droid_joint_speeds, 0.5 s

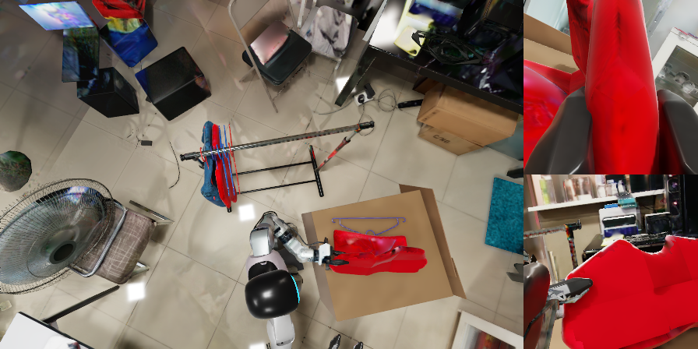R joints 17 -63 0 22 93 -18 87, 224 -274 228, 60 76 26, 80 -58 -14, 72. L joints -16 22 -62 -4 -38 -27 39, 314 -18 143, 95 -30 11, -32 -83 45, 22. Camera 18 209 1222, 4 18 -98, 97 -23 0

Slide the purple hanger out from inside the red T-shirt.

[0.00, 0.00, 0.00, 0.00, 0.00, 0.00, 0.00, 0.04, 0.06, -0.13, -0.02, 0.24, 0.05, -0.16, -0.08, 1.00]
